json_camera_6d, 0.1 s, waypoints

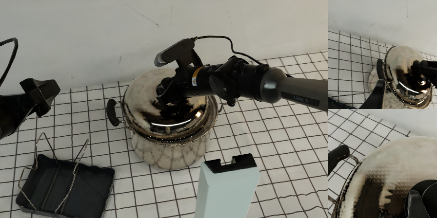R 12 -53 860, -49 2 87, 74 -51 43, 36. L -211 -17 607, 31 -36 88, 82 -37 -43, 82. Camera 813, 0 -65 -76
{"right": {"position": [0.012, -0.053, 0.860], "rotation": [-0.453, -0.858, -0.241, 0.742, -0.513, 0.432], "gripper": 0.036}, "left": {"position": [-0.211, -0.017, 0.607], "rotation": [-0.479, -0.859, -0.183, 0.823, -0.367, -0.434], "gripper": 0.082}}

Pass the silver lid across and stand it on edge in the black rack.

{"right": {"position": [0.012, -0.092, 0.815], "rotation": [-0.453, -0.857, -0.244, 0.741, -0.515, 0.431], "gripper": 0.000}, "left": {"position": [-0.206, -0.038, 0.605], "rotation": [-0.573, -0.804, -0.162, 0.749, -0.433, -0.501], "gripper": 0.081}}
